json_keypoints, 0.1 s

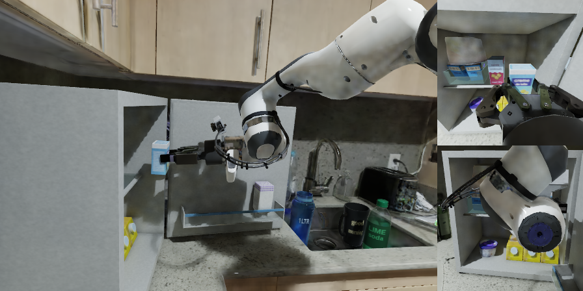R 711 78 336, 72 68 -12, 69 -73 0, 60. Camera 164 495 489, 63 -76 -17, -76 -65 6
{"arm": {"points": [623.8, -4.2, 350.4, 683.1, 106.7, 335.8, 738.0, 48.4, 335.8]}}

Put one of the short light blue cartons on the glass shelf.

{"arm": {"points": [670.3, 13.6, 352.6, 740.2, 111.9, 336.0, 769.2, 82.6, 336.0]}}
